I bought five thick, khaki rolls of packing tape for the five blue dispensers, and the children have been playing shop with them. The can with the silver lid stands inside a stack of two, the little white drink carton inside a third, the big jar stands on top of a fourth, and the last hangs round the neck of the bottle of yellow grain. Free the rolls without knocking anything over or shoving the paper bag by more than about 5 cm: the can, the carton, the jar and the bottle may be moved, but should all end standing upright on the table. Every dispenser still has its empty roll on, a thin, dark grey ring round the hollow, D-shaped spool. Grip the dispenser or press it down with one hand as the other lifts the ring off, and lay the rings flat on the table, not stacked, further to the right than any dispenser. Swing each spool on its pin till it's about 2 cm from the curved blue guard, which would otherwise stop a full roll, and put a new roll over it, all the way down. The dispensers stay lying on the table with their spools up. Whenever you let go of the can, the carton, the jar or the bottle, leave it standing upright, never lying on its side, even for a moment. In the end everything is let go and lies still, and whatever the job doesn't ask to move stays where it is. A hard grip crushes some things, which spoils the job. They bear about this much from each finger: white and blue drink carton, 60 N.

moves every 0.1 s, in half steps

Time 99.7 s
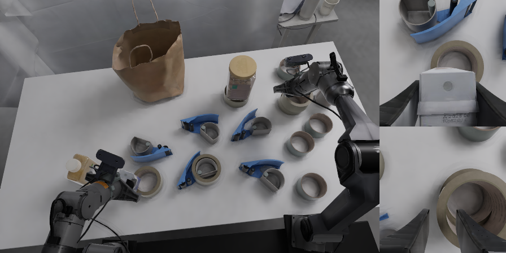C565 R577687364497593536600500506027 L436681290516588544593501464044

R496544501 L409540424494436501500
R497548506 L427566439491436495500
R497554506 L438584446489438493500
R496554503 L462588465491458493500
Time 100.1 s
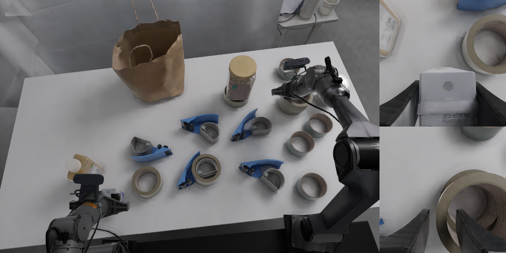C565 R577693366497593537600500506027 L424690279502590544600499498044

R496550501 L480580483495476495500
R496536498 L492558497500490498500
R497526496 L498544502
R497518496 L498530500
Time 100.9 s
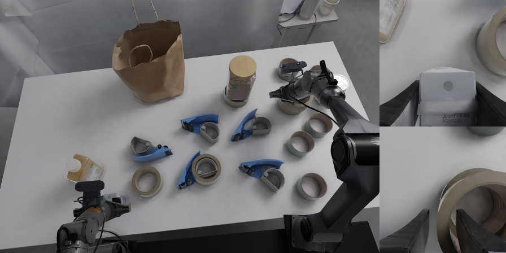C565 R576697366497593536600500506021 L422699278499589545600498505044

R500510496496500501473 L502510496
R500504498498500500486 L502508498
R500504498498500500486 L502506498
R500504498498500500486 L502504498
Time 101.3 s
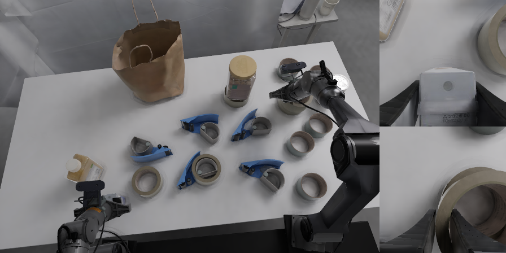C565 R576698366497593536600500506015 L422700278500590544600498505044

L502504498
hold
R500490498
R500476498
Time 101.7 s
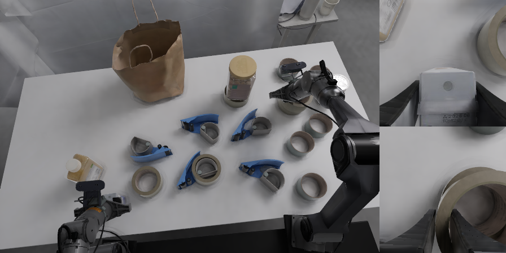C565 R576698366497594535600500507015 L422700278500590544600498506044

R500470498 L500502496
R500462500 L500502496
R500464504 L500502496
R501466508506500501490
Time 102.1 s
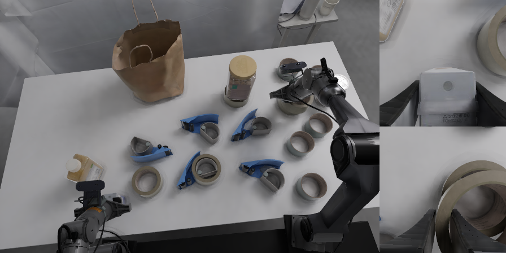C565 R576697364497595531600501506015 L422700278500590544600498506044

R501468510508500501490
R501470512508500499490
R503470512508500499490
R503470512508500499490
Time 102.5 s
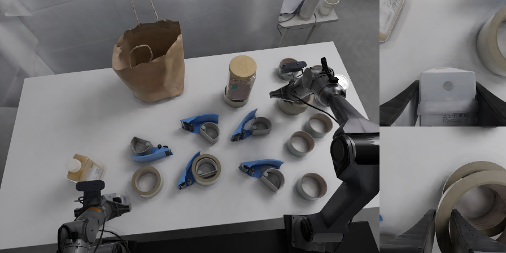C565 R576696365497595532600501506015 L422700278500590544600498506044

R501474510508500499490
R501480506506500499490
R502488502
R502496502
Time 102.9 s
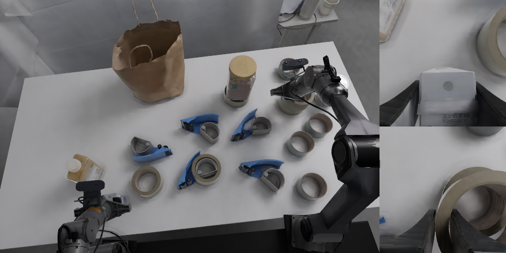C565 R576693365497594534600501506015 L422700278500590544600497506044

hold
hold
hold
R494494483498494498490 L500502498498500500520
R486488466496490498490 L500502498498500500520
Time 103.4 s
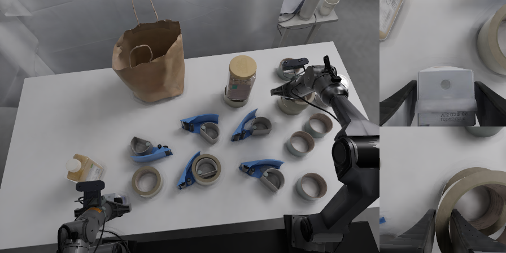C565 R576692365497594535600501507015 L422700277500590543600497506057

R469488422492484499490 L500478496500500500512
R458494382486478500490 L498452498
R446500350483476504490 L499430494
R441500340483476508490 L499418490
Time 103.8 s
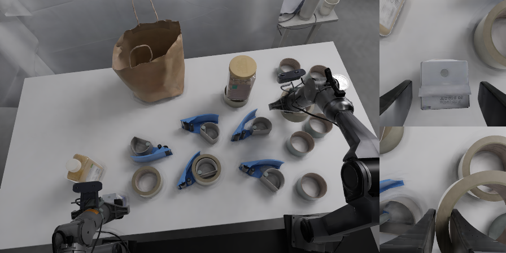C565 R570688348494595531599501517015 L422695275500591542600497506063

R435498337487472508490 L509432495502510502500
R435496337491468507490 L520450504500520504500
R435498337495460505490 L538468521499538506465
R438500335498454504490 L552476533499550508465
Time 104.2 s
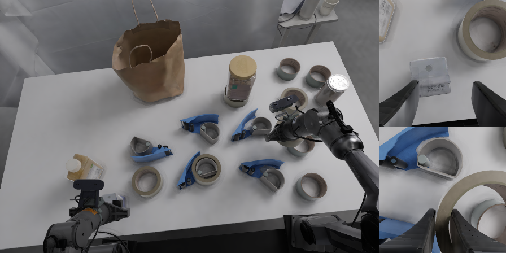C565 R560686323486595528594504535015 L427688275506592540600497492041

R439504337497456508490 L565484542499556510479
R441508340495458511490 L576490552499556510500
R447512358490470517490 L593512562495544505500
R453516375487478521490 L607534567492530501500
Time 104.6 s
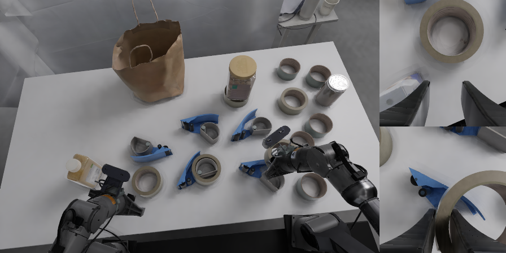C565 R551685300474593524584509553015 L441690281513595529593499463029

R467522409486488518490 L603544563492514499500
R478524435488494515490 L594544558494506499500
R487520462489496507490 L569534549
R493514477492498503490 L549528540504502500500
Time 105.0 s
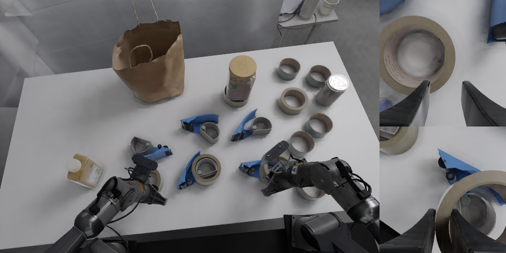C565 R548687291467592520581517556015 L453699286513597520591496459029

R496510487494498501490 L528512532506502499500
R496510487494498501490 L517502524508502499500
R496510487494498501490 L512494520508502497500
R497510490494498501490 L510492517508502497500
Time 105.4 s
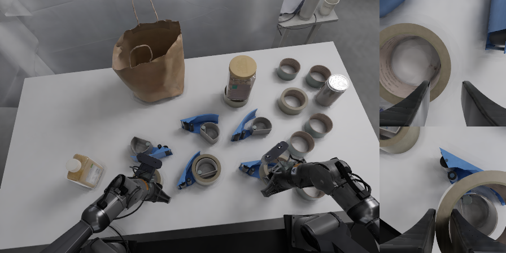C565 R548687291467592520581517556015 L455701288513597521591497459029

R497508492 L508492517506502499500
R499506494 L508494515506502499500
R500504496 L506494515506502499500
R500504498 L505496511
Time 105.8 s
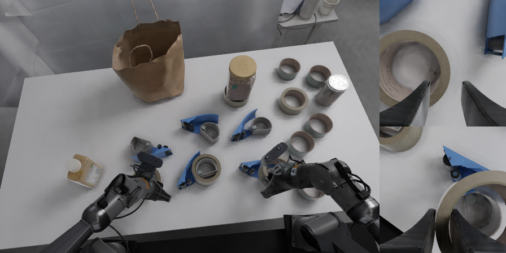C565 R548688290466592518580518557015 L456700289514596523591497458029

L503498506
hold
hold
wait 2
R508506497500502500490 L502516502
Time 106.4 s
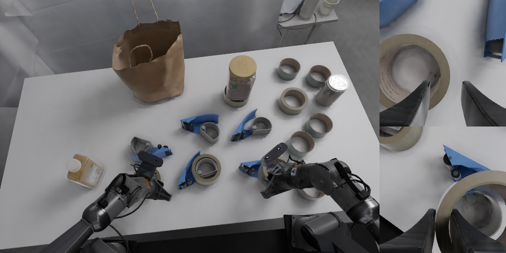C565 R548688290466592518580518557015 L456700290514596523591497458029

R515512496500504500490 L503532504
R517518496 L503546506
R514520498 L500554504
R508516501 L500550502
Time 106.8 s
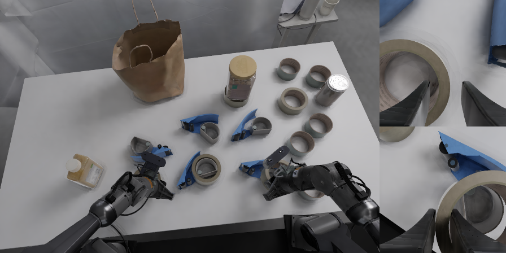C565 R550692288467593516581519555015 L457706292514596524590497457029

R503516504 L498544500
R499514508506502503490 L496538500
R499514508506502503490 L496534498
R497512506 L497524496
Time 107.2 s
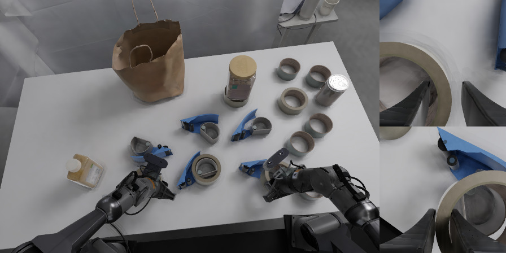C565 R550694288466593517581519556015 L458712293514596524590497457029

R498512504 L495514495
R496512501 L495508493
R494512499502502498490 L495506493
R492516499504502497490 L493506493
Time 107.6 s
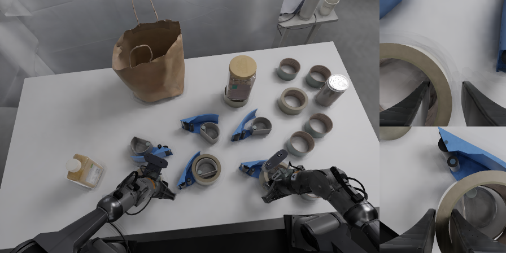C565 R549696287466592518581519556015 L458712293514596524591497458029

R494518499507504493490 L493506493
R498522502511502489490 L495506493498500502471
R499522506514502488490 L497502496498500500471
R501518508513502490490 L498502498498500500486
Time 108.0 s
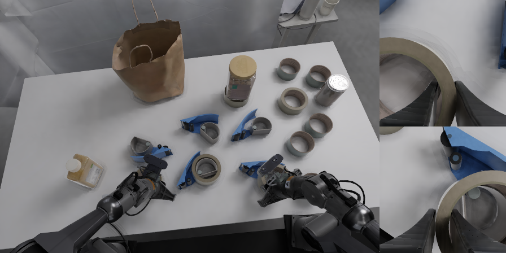C565 R548699286471593522581512557015 L457713292514596524590497458014

R501512510511504491490 L498500498500500500487
R501504510509502495490 L498488498500500500487
R499500508506502499490 L498474498500500500487
R499500508 L498466498
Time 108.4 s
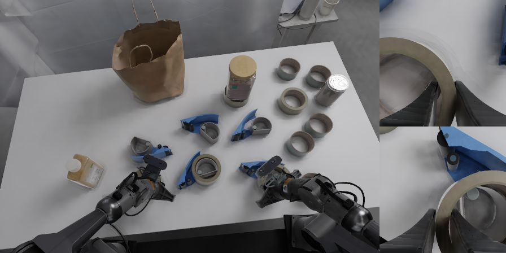C565 R548700286473593525583509556015 L456712291513597523590498457014

R499500508 L502462502
R499500508 L505468507
R499500506 L507476509
L507482509
